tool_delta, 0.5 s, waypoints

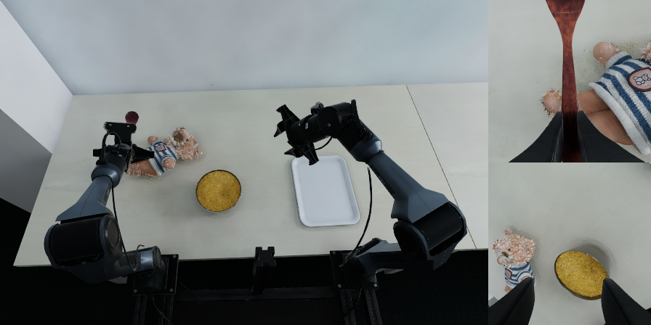R 102 644 428, -37 89 27, 51 44 -74, 49. L -371 752 475, -26 73 63, 96 25 10, 14. Camera 931, -1 87 49, 100 1 0

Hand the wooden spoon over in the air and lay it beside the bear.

R500500500500500500501 L441426524515494477486
